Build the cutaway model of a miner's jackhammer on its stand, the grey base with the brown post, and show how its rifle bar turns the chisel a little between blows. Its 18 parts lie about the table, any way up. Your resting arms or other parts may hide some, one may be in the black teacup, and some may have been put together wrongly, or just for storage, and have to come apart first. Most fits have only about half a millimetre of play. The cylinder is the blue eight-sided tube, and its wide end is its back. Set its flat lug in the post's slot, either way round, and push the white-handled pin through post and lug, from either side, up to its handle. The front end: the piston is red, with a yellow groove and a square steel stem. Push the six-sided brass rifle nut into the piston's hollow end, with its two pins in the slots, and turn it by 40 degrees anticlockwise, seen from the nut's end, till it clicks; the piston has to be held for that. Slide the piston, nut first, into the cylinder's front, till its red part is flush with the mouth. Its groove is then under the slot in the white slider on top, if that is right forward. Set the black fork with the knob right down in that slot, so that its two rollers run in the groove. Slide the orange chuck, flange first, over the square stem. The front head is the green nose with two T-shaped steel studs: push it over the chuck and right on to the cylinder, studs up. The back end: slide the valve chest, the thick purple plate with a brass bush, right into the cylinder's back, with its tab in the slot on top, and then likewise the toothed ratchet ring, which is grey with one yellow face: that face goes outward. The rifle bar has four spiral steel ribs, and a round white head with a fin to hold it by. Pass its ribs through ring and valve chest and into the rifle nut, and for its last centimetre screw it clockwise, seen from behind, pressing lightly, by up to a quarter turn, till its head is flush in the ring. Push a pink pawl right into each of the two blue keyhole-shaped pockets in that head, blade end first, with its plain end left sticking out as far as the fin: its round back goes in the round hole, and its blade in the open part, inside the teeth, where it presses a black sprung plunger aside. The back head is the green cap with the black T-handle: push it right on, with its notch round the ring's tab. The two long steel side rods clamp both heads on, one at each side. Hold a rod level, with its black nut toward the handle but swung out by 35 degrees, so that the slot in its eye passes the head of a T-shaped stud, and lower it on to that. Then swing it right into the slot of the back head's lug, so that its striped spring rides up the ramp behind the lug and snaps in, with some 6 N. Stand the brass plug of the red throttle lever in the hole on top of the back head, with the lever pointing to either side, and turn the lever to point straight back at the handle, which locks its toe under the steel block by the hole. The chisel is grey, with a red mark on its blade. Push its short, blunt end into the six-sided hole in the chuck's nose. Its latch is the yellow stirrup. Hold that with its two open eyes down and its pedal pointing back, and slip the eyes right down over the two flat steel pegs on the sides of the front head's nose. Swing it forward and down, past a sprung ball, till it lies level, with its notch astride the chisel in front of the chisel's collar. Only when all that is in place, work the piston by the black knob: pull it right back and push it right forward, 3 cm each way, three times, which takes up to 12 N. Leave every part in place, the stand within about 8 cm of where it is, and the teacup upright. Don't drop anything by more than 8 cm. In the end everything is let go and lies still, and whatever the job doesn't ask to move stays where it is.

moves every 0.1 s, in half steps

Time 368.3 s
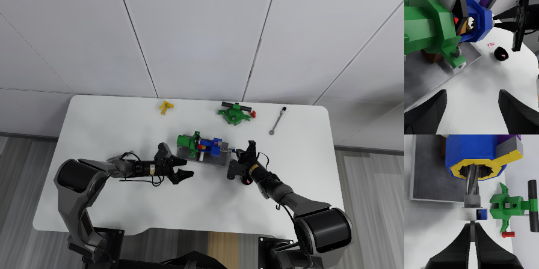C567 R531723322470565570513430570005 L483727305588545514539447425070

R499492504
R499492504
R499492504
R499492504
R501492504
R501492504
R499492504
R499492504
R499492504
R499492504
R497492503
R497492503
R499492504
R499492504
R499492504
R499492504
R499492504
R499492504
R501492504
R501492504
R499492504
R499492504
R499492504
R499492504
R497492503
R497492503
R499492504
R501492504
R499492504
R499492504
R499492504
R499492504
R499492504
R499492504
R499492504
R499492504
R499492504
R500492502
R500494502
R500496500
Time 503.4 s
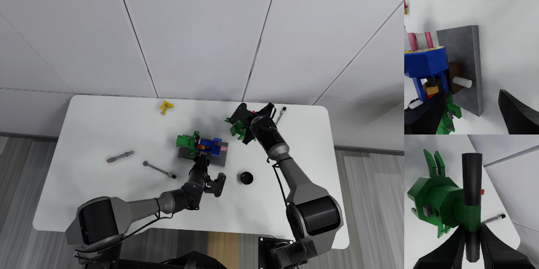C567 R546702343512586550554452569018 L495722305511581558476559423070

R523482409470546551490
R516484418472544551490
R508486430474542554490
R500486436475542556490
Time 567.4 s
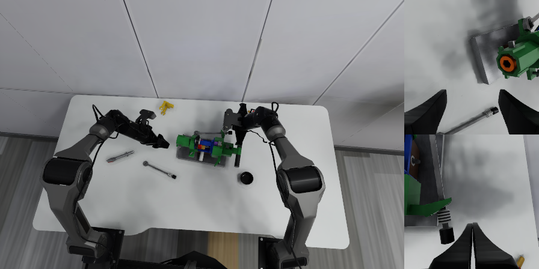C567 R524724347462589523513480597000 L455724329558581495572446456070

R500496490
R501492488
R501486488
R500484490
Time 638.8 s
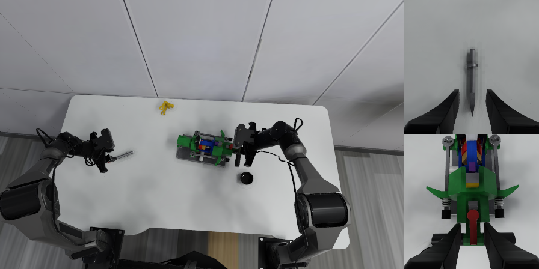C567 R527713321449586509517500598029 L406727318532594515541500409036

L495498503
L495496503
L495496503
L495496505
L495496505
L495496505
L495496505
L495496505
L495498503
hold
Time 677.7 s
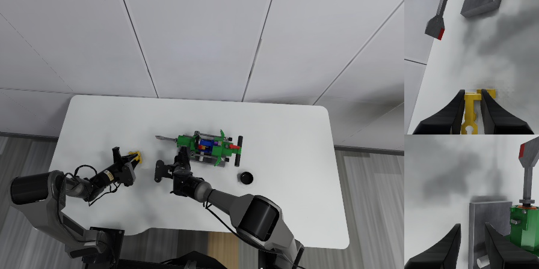C567 R475726310488585551512451586029 L429731317547558567518568429021

L500500500500500500490
L500500500
hold
hold
L500502498498500500523
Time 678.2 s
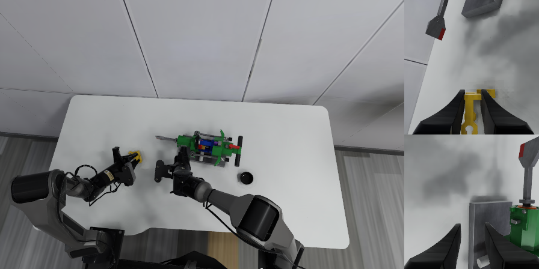C567 R475726310488585551512451586029 L429731317547557567518568429021

L498502498500500500523
L498502498500500502518
hold
hold
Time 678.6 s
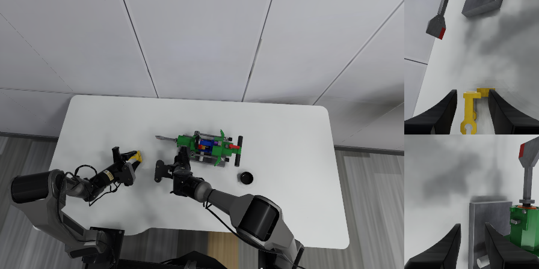C567 R475726310488585551512451586029 L429731317547557567518568429042

hold
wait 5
R494488490492522510500 L481476477497500505500
R488478481483542519500 L463450455493498511500
R501468478476560525500 L479444477487492520500
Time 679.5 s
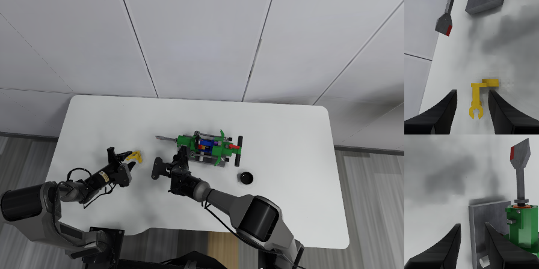C567 R473723309488586549526455586029 L425726314543560567516568429042

R520466474472566526500 L505454507481488529500
R540462478472566526500 L517466526476478532500
R547452484472566526500 L515466534476470534500
R556448488471568528500 L506470526478462534500
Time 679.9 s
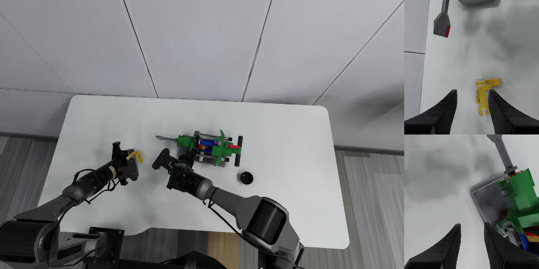C567 R478718306492592539560473575029 L428722316524576561509561421042

R560448487471568528500 L500470518480458536500
R563450485469566528500 L496468509485454540500
R566456482467564527500 L495464503488450542500
R566462480465564529500 L501472494496444546505
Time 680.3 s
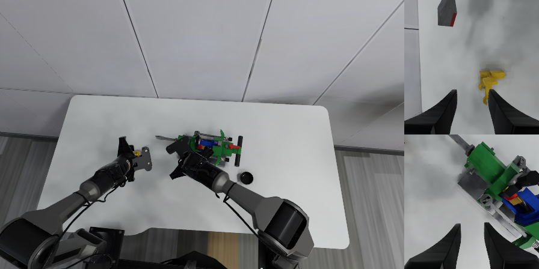C567 R487709305490595529586494550029 L429717317491583555515556418043

R566464478465564529500 L507482485499444551505
R564466480467562529500 L522518466507446553500
R562470481467560529500 L533546452514450556500
R558476486466560531500 L526536467514466538500
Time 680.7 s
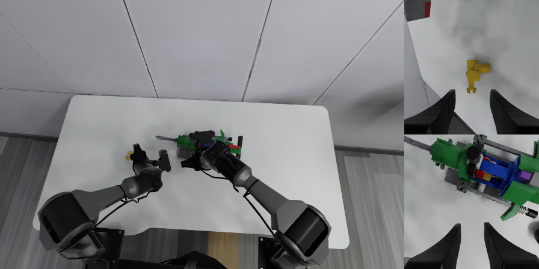C567 R497704304482597518598515516029 L434723310453575547520561423047

R557482492468560534500 L512510490512482519500
R557498509470562532500 L503492507509494506500
R556510523470562532500 L502490509505498503500
R537510519481542522500 L502492509505498503500
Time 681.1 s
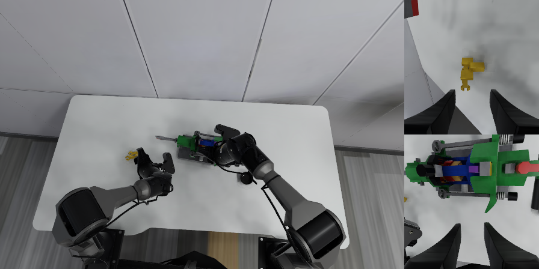C567 R506703306471595510593530479029 L434724309447571547520564426047

R514504509491522514500 L502492509
R500500500496508507500 L502492509
R497500497 L504494509
R497500495 L504494509
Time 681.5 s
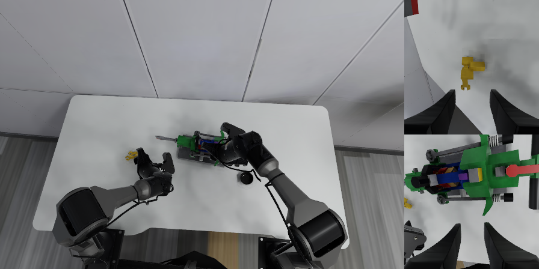C567 R507703307469594510590533473029 L434724309447571547520564426047

R497500495 L504494509
R497500495 L504492509
R497500495 L504492509
R499500496 L504494509
R499500496 L504494509
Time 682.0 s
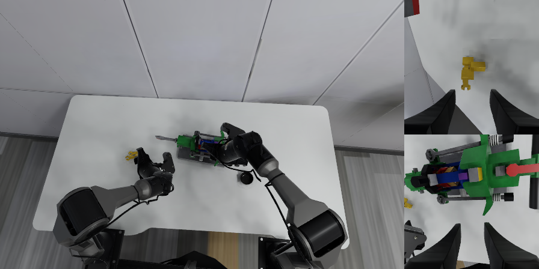C567 R507704307468594510590533472029 L434724309447571547520564426047

L503494507
L503494507
L503494507
L503494507
L503494507
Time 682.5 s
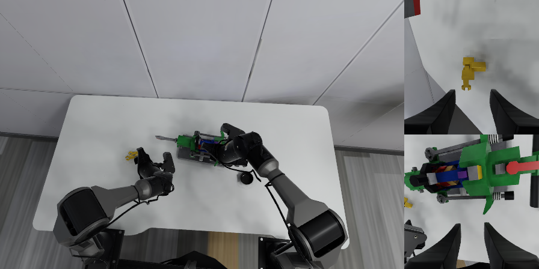C567 R507704307468594509590533472029 L434723309447570547520564426047

L503496507
L501498504
hold
hold
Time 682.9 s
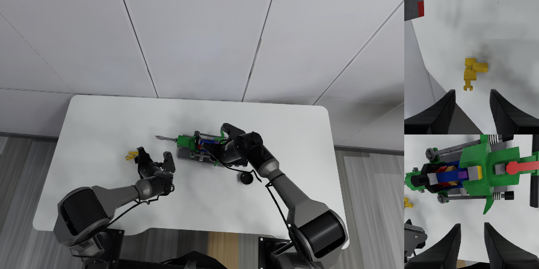C567 R507703307468594510590534471029 L434723310446570548520565427047

hold
L492510510500502500488
L483522521500502498488
L478530526500504498492
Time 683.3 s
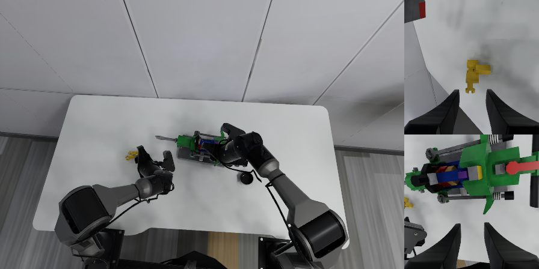C567 R507703307468594510590534471029 L434723311446569549519566427036

L474532523
L478530518
L486520509
L491518504
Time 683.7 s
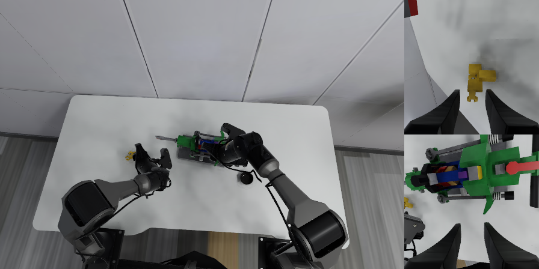C567 R507703307468594510590534471029 L431727315447569550518567428035

L491518502
L487520503
L485522505
L489518502
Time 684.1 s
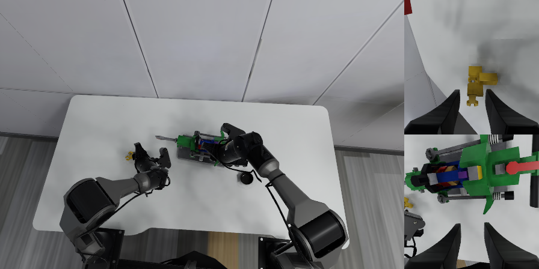C567 R507703307468594510590534471029 L429729316447569550518567428035

L489518502
L489518502
L490516500
L492512498
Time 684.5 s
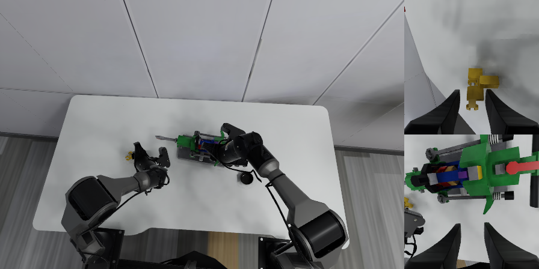C567 R507703307468594510590534471029 L428730317447569550518567428035

L495510495
L497508495
L495508495
L495508495
L497508495
L497508495
L497508495
L497508495
L497508495
L495508495
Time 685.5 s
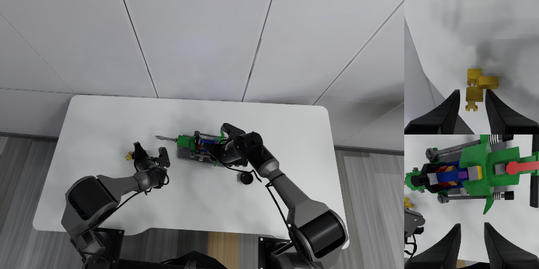C567 R507703307468594510590534471029 L428731317448569550518566427035

L497506495
L497504497
hold
L498500498500500500465
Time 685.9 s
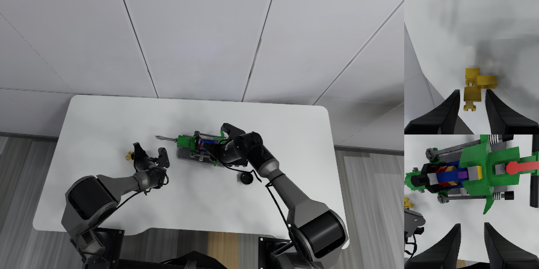C567 R507703307468594510590534471029 L428731317448570549518566427028

L498500498500500500465
L500500500500500500479
L500502498500500500479
L500502498500500500479
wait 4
R506500499 L511462507505500489490
R513500499 L520424511509502479490
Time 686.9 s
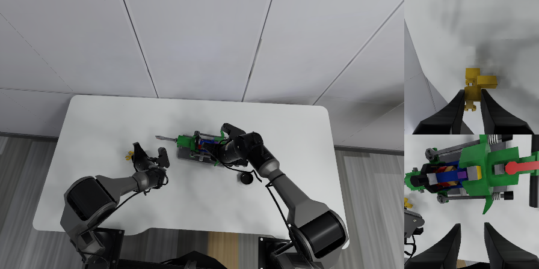C567 R508703307468594510590534471029 L428729317450570550519566428021

R519498498 L545394518516506458490
R521498499 L562384524521508443490
R521496499 L580390526524512432490
R519496496 L591396525524516430490
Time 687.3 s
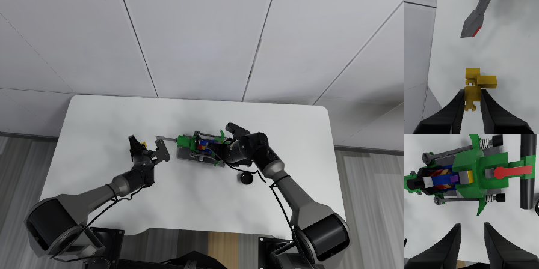C567 R511703307467594511589534471029 L437713320474576560535565433021

R520496494 L601404517521520427490
R520498492 L608408510517522426490
R514500493 L614412503511524425490
R508502492 L621414499509524424490
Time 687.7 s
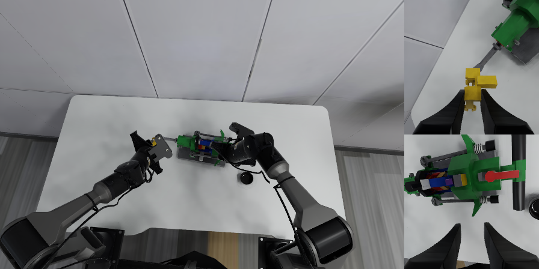C567 R514702307467594511589535471029 L453702321509575565551553432021

R504502493 L616416495507518424490
R502502492 L610416496505514425490
R501500494 L592422500503506431490
R502500492 L578424507504500437490
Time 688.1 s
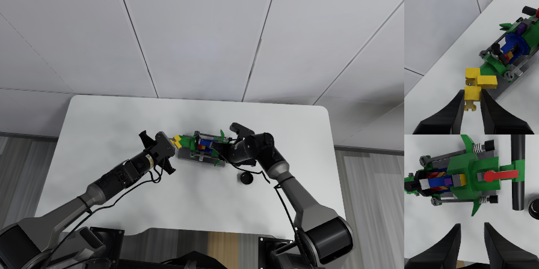C567 R514703307467594511589535471029 L469695319539568562562530428021

R500500492 L562428514503492441490
R501500494 L553430518504490448490
R501502494 L542436522503486451490
R499502494 L537444525502484455490
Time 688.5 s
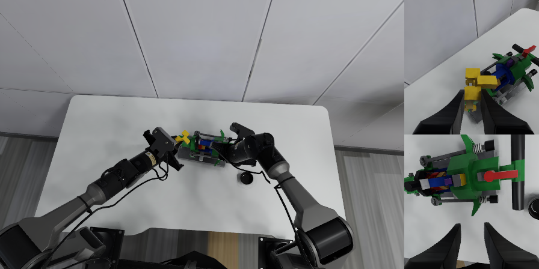C567 R514702307467594511589535471029 L475689320550558564572514431021

R499502494 L528454529499480459490
R499502494 L524460530499478461490
R499502494 L518466531500474465490
R499502494 L511470531501472469490
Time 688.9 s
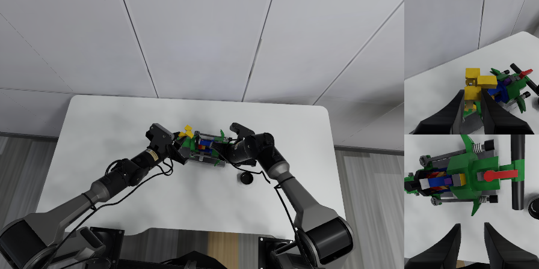C567 R514702307467594511589535471029 L479687323553551568581494441021

R501500494 L506480530501468478490
R501500496 L500490529500466482490
L492504527500464490490
L488512526499460494490
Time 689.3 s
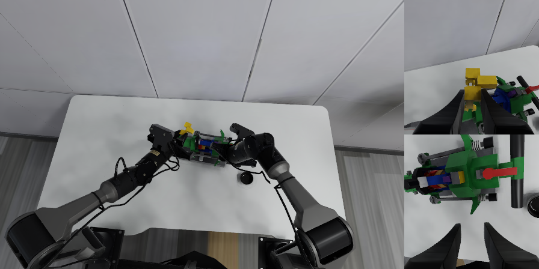C567 R514703306467594510590534471029 L479690326544549575589486457021

L484532515500458508490
L482550506502454519490
L486564499503464521490
L489568495506474520490
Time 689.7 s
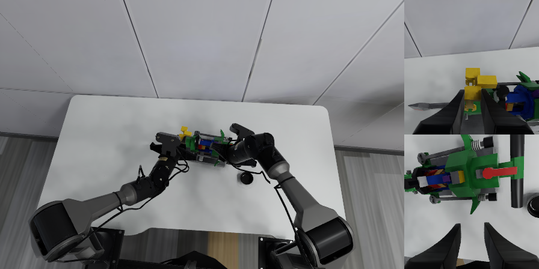C567 R514703306467594510590534471029 L477701326523553582597495476021

L494538499506484510490
L496512501505492503490
L499492504506496501490
L501488504
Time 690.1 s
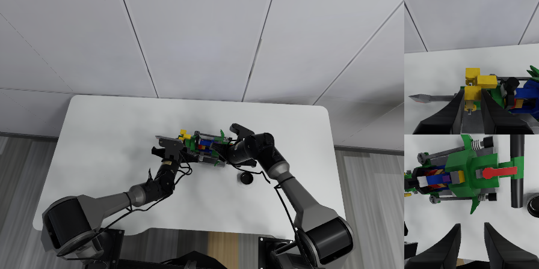C567 R514703306467594510590534471029 L476706326517553583598498481021

L501488504
L501488504
L501488504
L501488504
L501488504
L501488504
L501488504
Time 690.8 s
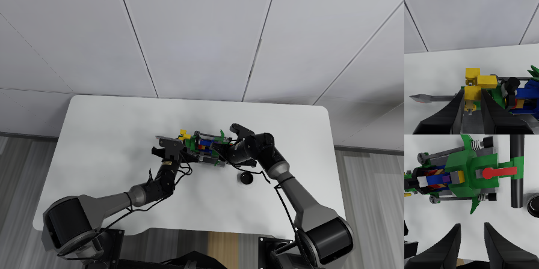C567 R514703306467594510590534471029 L476706326516552584598499481021

L502488502
L503490503
L504492501
L504492501
L503492503
L503492503
L503492503
L503492503
L502492502
L502492502
L502494502
L502494502
L502494502
L502494502
L502494502
L502494502
L502494502
L502494502
L502494502
L502494500
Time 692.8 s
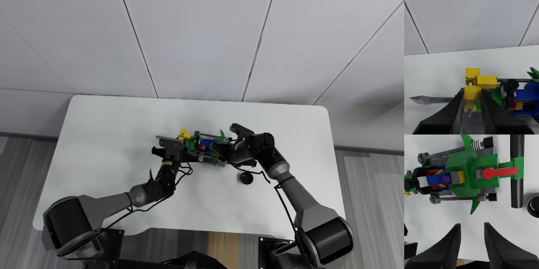C567 R514702306467594510590534471029 L476705326516552584598499482022

L500496500
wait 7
L498502500
L497508497502496498490
L497508497
L498512498
L497518497
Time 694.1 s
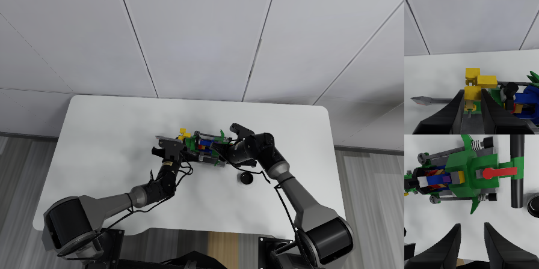C567 R514702306467594510590534471029 L476704326515550585599498484022

L497520497
L497520497
L497522497
L497522497
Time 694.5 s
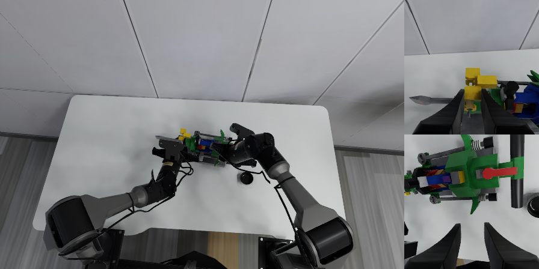C567 R514702306467594510590534471029 L476705326515550585599498484022

L497522497
L497520497
L495520495
L495522495
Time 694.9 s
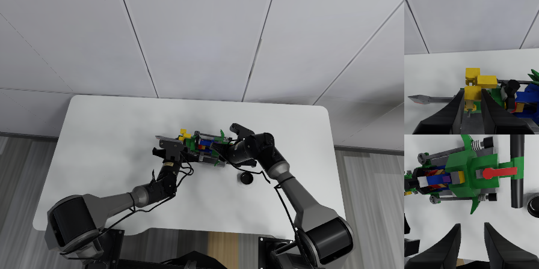C567 R514702306467594510590534471029 L476706326515550585599498484022

L495522495
L497522497
L497522497
L497524495
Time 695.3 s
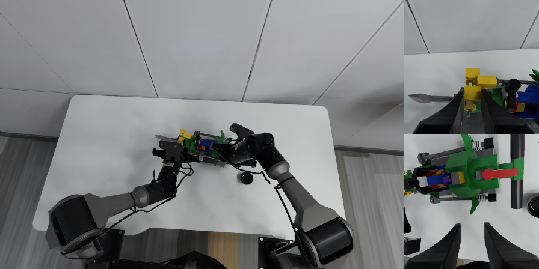C567 R514702306467594510590534471029 L476706326515549586599498484022

L497526495
L500500500500500500490
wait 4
L498506498
L498510498
L498512498
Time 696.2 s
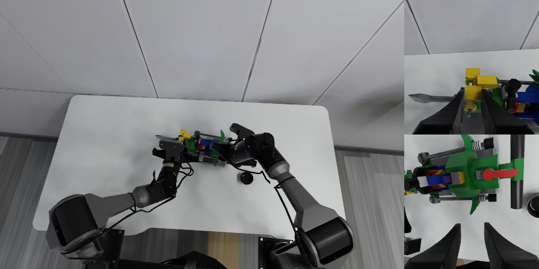C567 R514702306467594510590534471029 L476706326515548586599497484022

L498514498
L499514496
L497516495
L497518495
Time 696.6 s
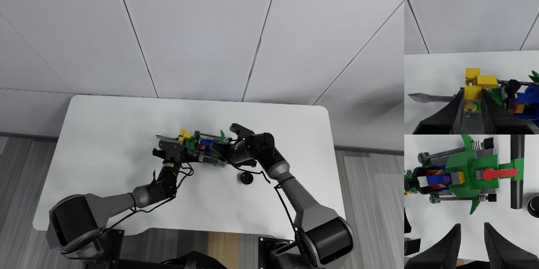C567 R514702306467594510590534471029 L476706326515548586599496485022

L497518495
L497518495
L497518495
L497518495
L500500500500500500490
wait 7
L500498500
L500496500
hold
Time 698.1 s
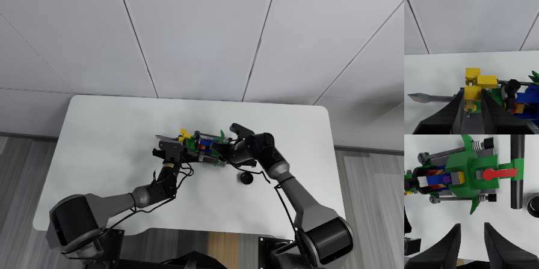C567 R514702306467594510590534471029 L476706326515548587599496484022

L500496500498502502490
L498496500497502503490
L498496500495504503490
L500494500
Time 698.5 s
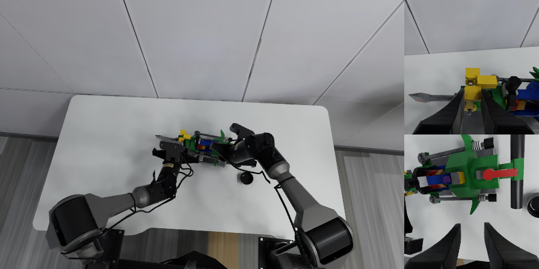C567 R514702306467594510590534471029 L476707326516549586598499483022

L500492500496504501490
L502492500
L502492500
L502492500
